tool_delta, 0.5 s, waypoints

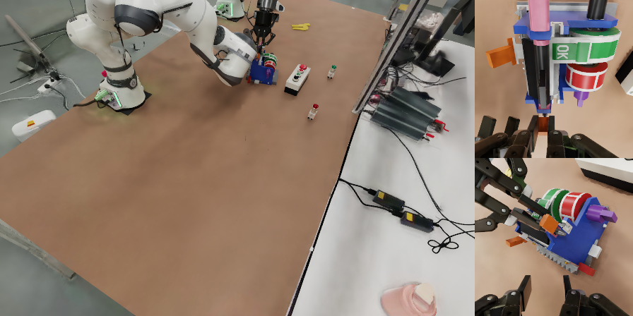R 75 724 1129, 35 68 64, 36 53 -77, 42. L 148 689 1158, -7 89 -45, 98 -2 -18, 15. Camera 863, 5 80 60, 100 -6 0

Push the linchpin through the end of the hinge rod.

R500500500500500500501 L502499506500500500485
